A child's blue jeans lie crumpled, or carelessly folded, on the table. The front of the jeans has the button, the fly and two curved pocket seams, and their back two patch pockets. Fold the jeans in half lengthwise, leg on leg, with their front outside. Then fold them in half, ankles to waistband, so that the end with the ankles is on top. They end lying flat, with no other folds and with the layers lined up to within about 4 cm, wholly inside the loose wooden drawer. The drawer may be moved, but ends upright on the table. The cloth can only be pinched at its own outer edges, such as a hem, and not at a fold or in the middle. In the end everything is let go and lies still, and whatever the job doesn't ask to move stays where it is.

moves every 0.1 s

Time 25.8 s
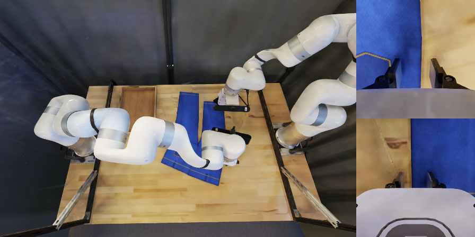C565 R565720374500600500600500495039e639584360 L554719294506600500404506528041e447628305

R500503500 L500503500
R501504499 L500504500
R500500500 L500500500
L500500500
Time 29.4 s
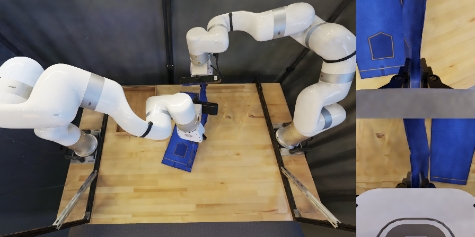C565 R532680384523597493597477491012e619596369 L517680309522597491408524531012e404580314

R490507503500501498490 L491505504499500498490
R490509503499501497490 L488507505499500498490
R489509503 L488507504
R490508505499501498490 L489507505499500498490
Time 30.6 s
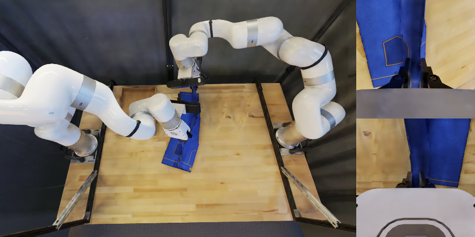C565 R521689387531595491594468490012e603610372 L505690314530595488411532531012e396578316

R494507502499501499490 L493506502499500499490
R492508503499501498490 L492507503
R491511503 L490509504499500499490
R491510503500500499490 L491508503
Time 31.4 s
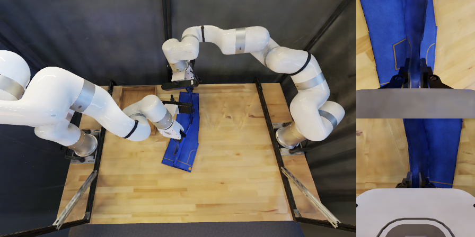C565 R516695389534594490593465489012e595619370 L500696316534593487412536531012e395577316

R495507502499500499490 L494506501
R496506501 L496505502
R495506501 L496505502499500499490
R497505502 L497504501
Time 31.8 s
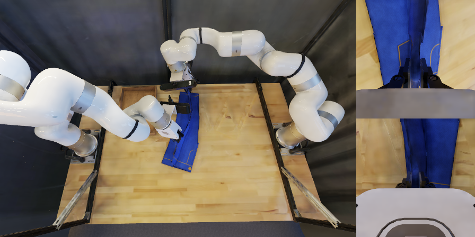C565 R514698389535593489593464490012e592623369 L498698317535593486412537531012e396577316

R497504501500500499490 L497504500
R497504501 L497503501
R496504501 L498503501
R498503502 L499502501
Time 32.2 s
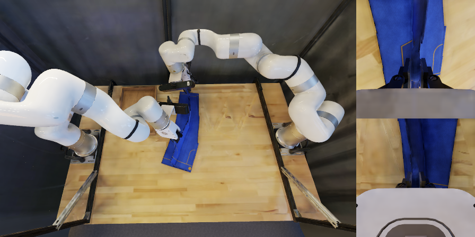C565 R513699390536593489592463490012e590626368 L496700317535593486413537531012e396577316

R498503501 L498502501500501499490
R498503500 L498502501
R498503500500500499490 L499502500
R498503501 L499501500
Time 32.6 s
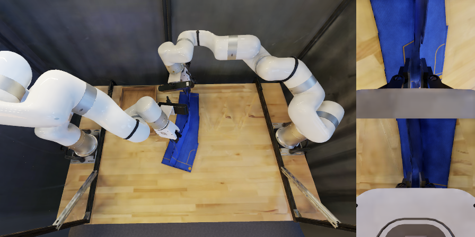C565 R512700390536593489592463490012e588627367 L496701317535593486413538532012e396577316

R498503501 L499501501
R499502501 L499501501
R498502500 L499501501
R498503500 L499502500
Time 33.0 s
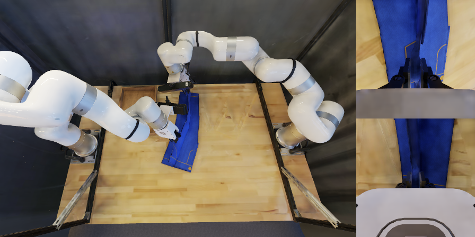C565 R512701390536593489592463490012e587629367 L495702318535593486413538532012e396577316

R498503501 L499502500500500499490
R498502501500500499490e494508495 L499502501
R498502500 L499502501
R498502500 L499501500
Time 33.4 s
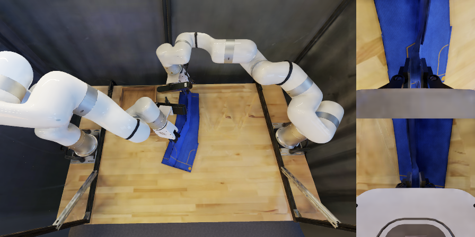C565 R511702390537592489592462490012e585631365 L494703318536592486413539532012e397578316

hold
hold
hold
hold
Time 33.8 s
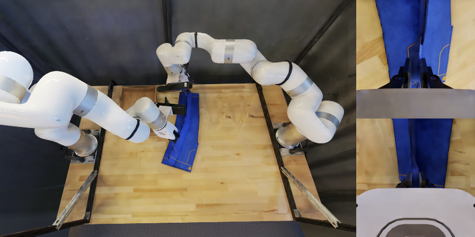C565 R511702390537592489592462490012e585631365 L494703318536592486413538532012e397578316

hold
hold
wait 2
R500500500500500500540 L501500500499500500540
R500500500500500500540 L501500500499500500540
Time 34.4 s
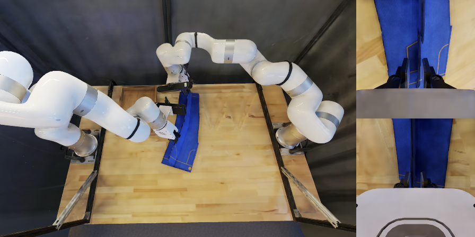C565 R511702390537592489592462490027e585632365 L494702318536592485413539531027e397578316

R500500500500500500540 L500500501500500500540
R500500500500500500529 L499500500500500500529
R500500500500500500516 L499500500500500500516
R500500500500500500508 L500500500500500500508
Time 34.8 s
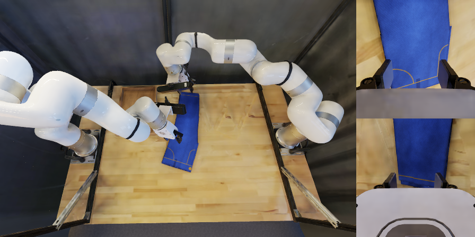C565 R511702390537592489592462490065e585632365 L494702318536592485413539531065e397578316

hold
hold
hold
hold
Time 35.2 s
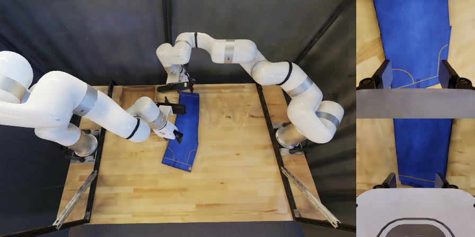C565 R511702390537592489592462490066e585632365 L494702318536592485413539531066e397578316

R496490502501500504500 L496490502502500504500
R491480503502500508500 L491480503503500508500
R494472501503502509500 L491472507504500508500
R498472497504503509500 L491471507504499508500
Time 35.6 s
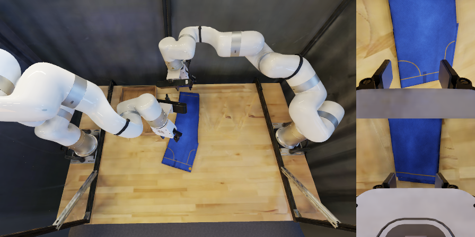C565 R508695391526596492595473486066e593621368 L489695319523597490409525533066e389576318

R512471487504506507500 L492469504503499506500
R524469479504511505500 L491468502503500505500
R532468474505513504500 L490466500503500505500
R536467471506514503500 L490465499503500506500
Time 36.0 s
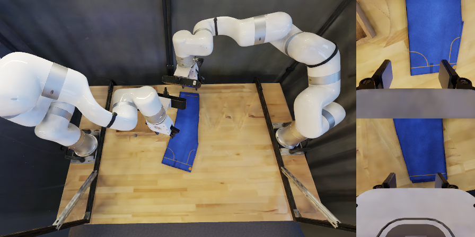C565 R515684385517598493593481469066e608604370 L484685319514599494407515533066e380575318

R538467471505515503500 L490465500503500505500
R537468472505515503500 L490466499502500505500
R538468472505515503500 L489467499502501506500
R537468472505515503500 L490466500503501505500
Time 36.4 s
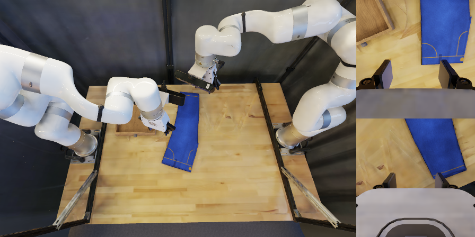C565 R532669371510599494581489443066e627585351 L478670319502600498406502534066e374575319

R537468473506516503500 L490466499503500505500
R536471475506515503500 L489466499503500505500
R523485489508510500500 L496480499
R525481492508513501500 L496480499502500502500
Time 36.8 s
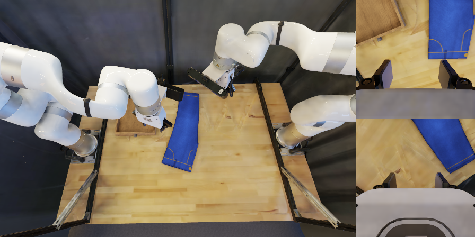C565 R544659360505600497570494429066e633580310 L473659319495600502406494534066e371575318

R533473482503517504500 L487474499503500506500
R536466481505518505500 L489466498503500506500
R537466480504518505500 L490467498503500506500
R522480490503511503500 L496481499
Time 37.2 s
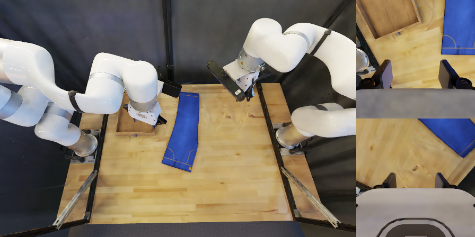C565 R557647351499600500552500414066e642587288 L468647318485599506407484534066e372575318

R506493501502503502500 L502494500
R501501501
hold
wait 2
R514490512500509499500e499502497
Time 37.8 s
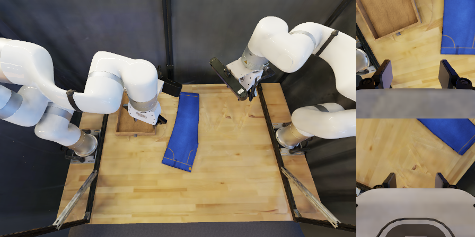C565 R559646352499600501548501412066e643589285 L468647318485599506407484534066e372575318

R546470534500528499500e495506492
R570453544500541500500e493510487
R560459531500534501500e494509489
R526480513501515502500e497504495
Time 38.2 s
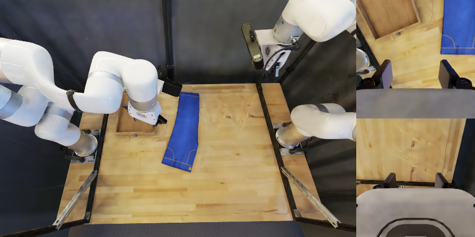C565 R581632364501600500505500400066e641591282 L468647318485599506407484534066e372575318

R505495503501503501500
hold
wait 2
L503501501499498499500e502500500
L512505504499493499500e511500500
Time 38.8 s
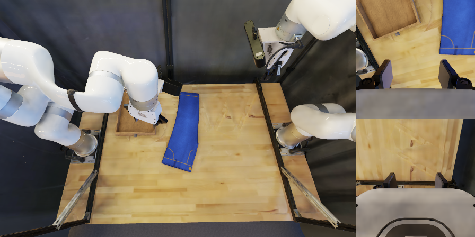C565 R582632364500600500504500400066e641592281 L469647319486599505406485531066e373575318

L524510510498486499500e524500499
L536516517498480499500e537501500
L546523526498474499500e547503502
L552531535498470499500e555508504
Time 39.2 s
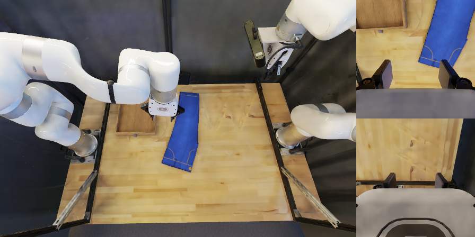C565 R582632364500600500504500400066e641592281 L486654327488599498401488498066e388576319

L555538546499466499500e559513508
L555545555500463499500e562520512
L551553562501462500500e562527516
L545559569501461500500e559533520
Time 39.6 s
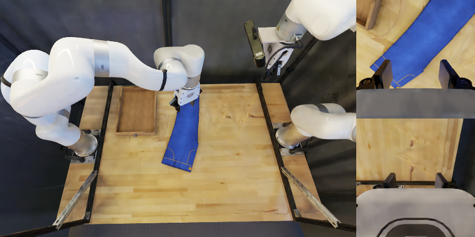C565 R582632364500600500504500400066e641592281 L506670347493600493414491451066e410583323

L537564574502462500500e554539523
L527566576504464500500e548542525
L518565572504467500500e540544525
L509562566504470501500e533544524
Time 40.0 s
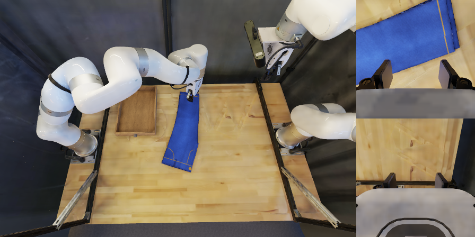C565 R582632364500600500504500400066e641592281 L520698381499600495458495409066e431601334

L504556558504474501500e525540522
L500547546503480500500e518534518
L498535533502486500500e512525512
L498520519502492500500e506515507
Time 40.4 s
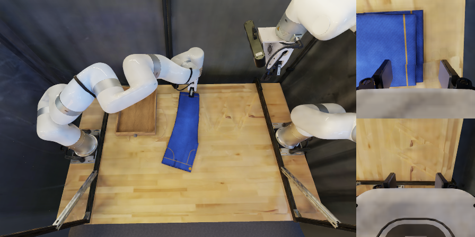C565 R582632364500600500504500400066e641592281 L520715398500600499484499401066e438614341

L500508507501497500500e502505502
hold
hold
hold
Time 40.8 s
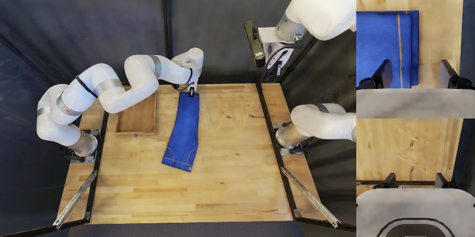C565 R582632364500600500504500400066e641592281 L520717400500600500486500401066e438615341

hold
L500501500500500500483
L500502500500500500483
L500503500500500500487
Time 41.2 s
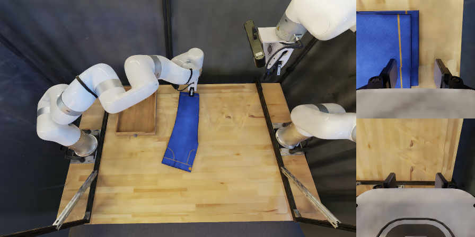C565 R582632364500600500504500400066e641592281 L520717400500600500486500401051e438615341

L500503500
L500503499
L500503499
L500504500
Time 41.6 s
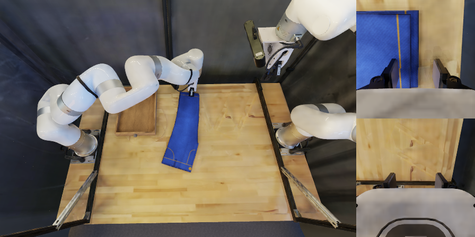C565 R582632364500600500504500400066e641592281 L520718400500600500487500401049e439616341

L500504499
L500503499
L500503500
L500503500
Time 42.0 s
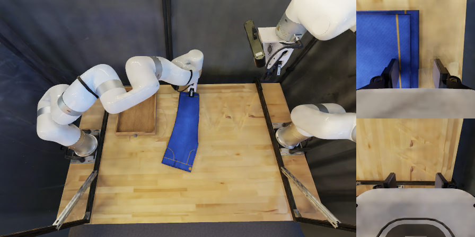C565 R582632364500600500504500400066e641592281 L520719400500600500487500401049e439616341

L500503499
L500503499
L500504499
L500500500
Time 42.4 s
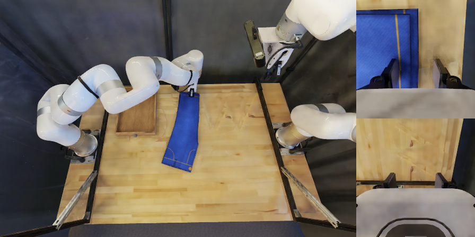C565 R582632364500600500504500400066e641592281 L520719400500600500487500401049e439616341

hold
hold
hold
L500501500500500500460
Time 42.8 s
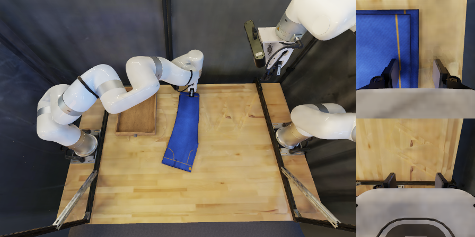C565 R582632364500600500504500400066e641592281 L520719400500600500487500401044e439617342

L500501500500500500460
L500501500500500500462
L499502500500500500480
L498502499500500500489
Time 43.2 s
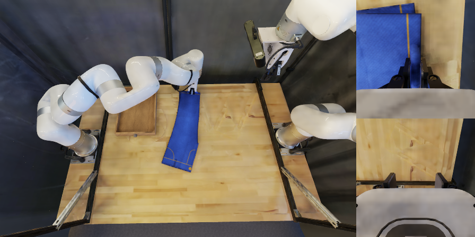C565 R582632364500600500504500400066e641592281 L521719401501600501486501401012e439616342

L499502499500500500489
L499502499500500501489
L499502499
L500502499
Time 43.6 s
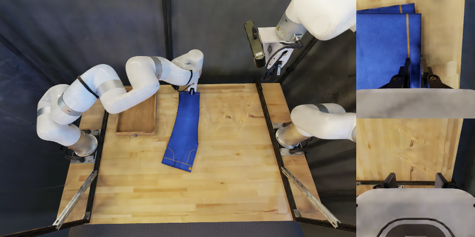C565 R582632364500600500504500400066e641592281 L520719401500600501487501401012e439616341

L500502499
L499502499
L499502499
L499502499
L499502499
L499502499
L498484496
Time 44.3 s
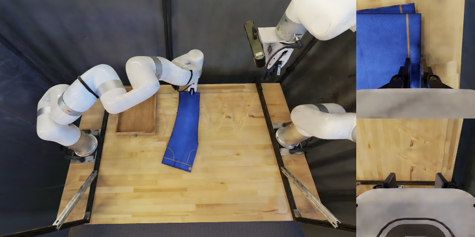C565 R582632364500600500504500400066e641592281 L520719400500600500487500401012e438615341

L497467492
L499453493501500498490
L498450495502499497490
L495449496504498497490
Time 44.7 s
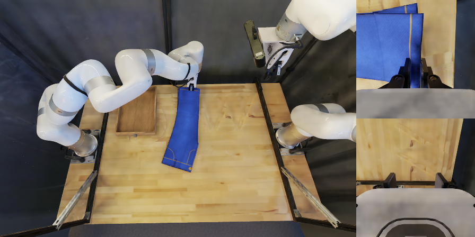C565 R582632364500600500504500400066e641592281 L518702397501600502488502401012e433606337

L493447496505498497490
L492445496505498497490
L491444498506498496490
L491443498506498496490
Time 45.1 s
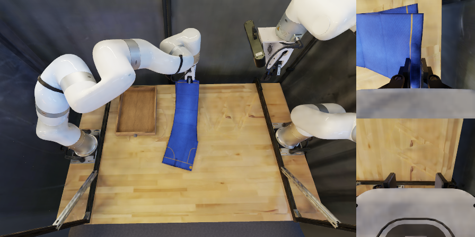C565 R582632364500600500504500400066e641592281 L515683395504600509490509401012e426595331

L490443497506497496490
L490443497507497495490
L490443496506498495490
L490443497505498495490
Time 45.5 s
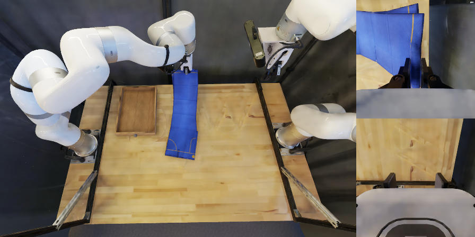C565 R582632364500600500504500400066e641592281 L510658393509598519495520402012e413585325

L490443498506498495490
L491443496506498495490
L491443496506498495490
L491442497506498495490
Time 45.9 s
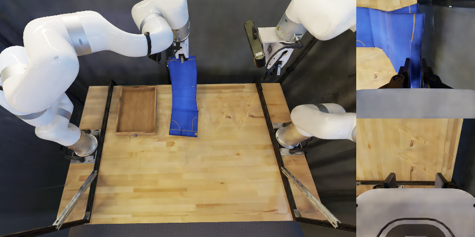C565 R582632364500600500504500400066e641592281 L506635392513595528500529404012e403580323

L492442496506498495490
L492442497506498494490
L492443497506498494490
L491444501505498495490
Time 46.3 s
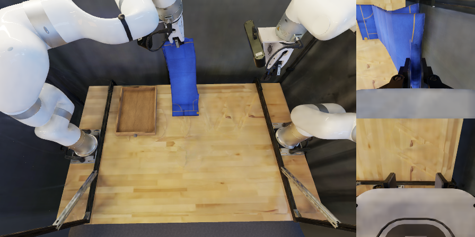C565 R582632364500600500504500400066e641592281 L501613391517591537505537407012e396578322

L492445503505499495490
L491447513506498495490
L490450519505498495490
L490452527505498495490
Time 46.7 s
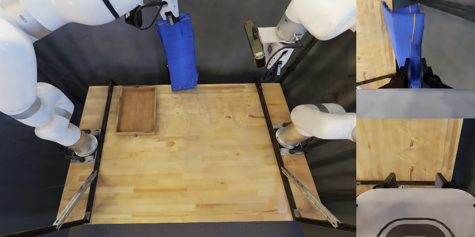C565 R582632364500600500504500400066e641592281 L497593397522587544509543410012e396578323

L490453530505498495490
L494472519504498497490
L499490506
hold
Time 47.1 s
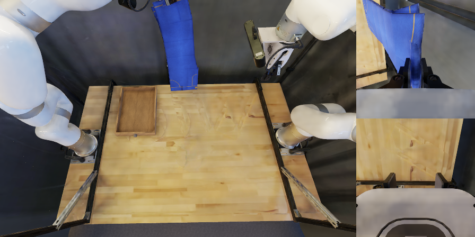C565 R582632364500600500504500400066e641592281 L495583403523585548513546412012e399579324

hold
hold
hold
hold
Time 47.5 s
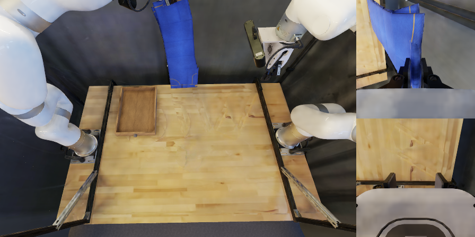C565 R582632364500600500504500400066e641592281 L495584403523585548513546412012e399579324

hold
hold
hold
hold
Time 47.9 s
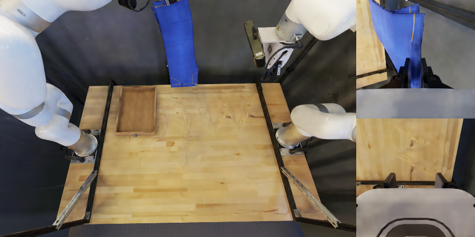C565 R582632364500600500504500400066e641592281 L495583403523585548513546412012e398578324

L488498500499500502490e494498500
L455495499496499506490e478494500
L417492497493498510490e458490499
L393491492491498512490e445491497
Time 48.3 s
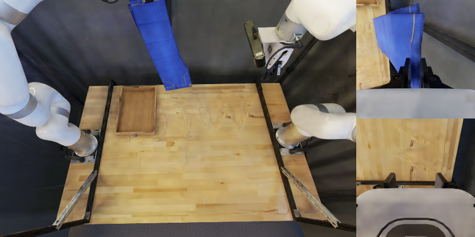C565 R582632364500600500504500400066e641592281 L470582402511590542509541409012e388576324

L390495487490498512490e443495498
L403499490490497510490e450499501
L436501495493498506490e467501502
L476501497497500501490e486501500
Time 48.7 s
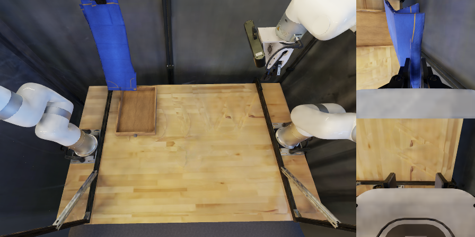C565 R582632364500600500504500400066e641592281 L437582399498595531506531405012e370575324

L496501499
hold
hold
hold
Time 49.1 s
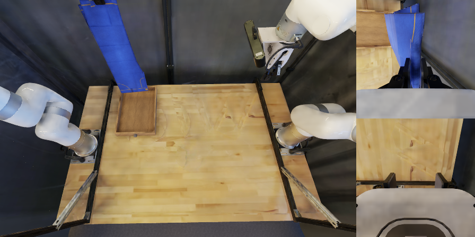C565 R582632364500600500504500400066e641592281 L436582399498595531506531405012e369575324

hold
hold
hold
hold
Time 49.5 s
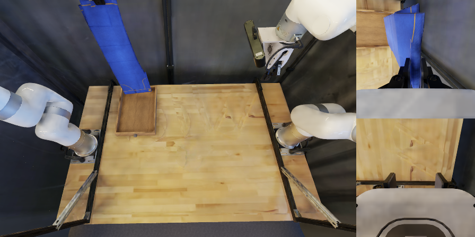C565 R582632364500600500504500400066e641592281 L436582399498595531506531405012e370575324

hold
hold
hold
hold
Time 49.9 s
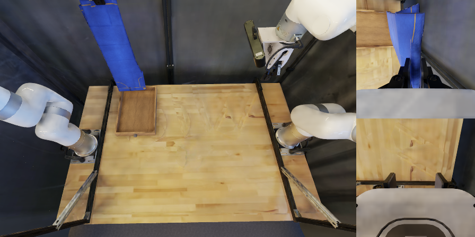C565 R582632364500600500504500400066e641592281 L436582399498595531506531405012e370575324

hold
hold
hold
hold
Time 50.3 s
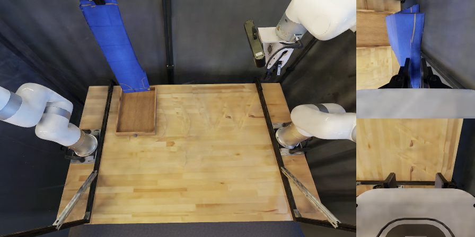C565 R582632364500600500504500400066e641592281 L436582399498595531506531405012e370575324

hold
hold
hold
hold
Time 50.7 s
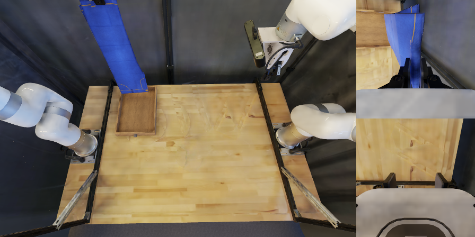C565 R582632364500600500504500400066e641592281 L436582399498595531506531405012e370575324

hold
hold
hold
hold
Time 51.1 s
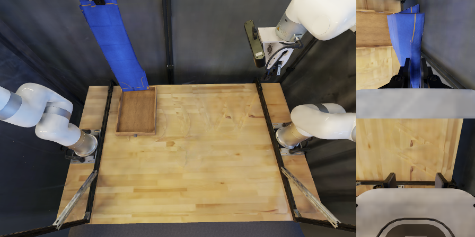C565 R582632364500600500504500400066e641592281 L436582399498595531506531405012e369575324

hold
L500506497
L500511495
L499513493
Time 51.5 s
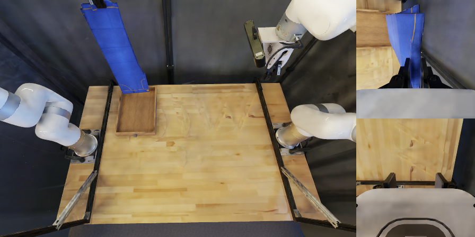C565 R582632364500600500504500400066e641592281 L437584398498595531507531405012e367576323

L499513493
L500513493
L500513494
L499512492
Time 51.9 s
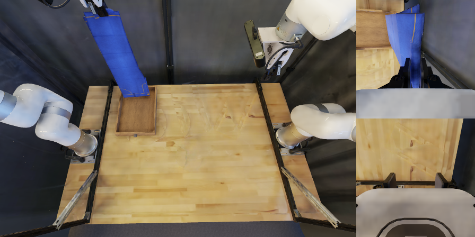C565 R582632364500600500504500400066e641592281 L437590395498595531507531405012e361577323

L498511490
L499510490
L499510491
L499509491
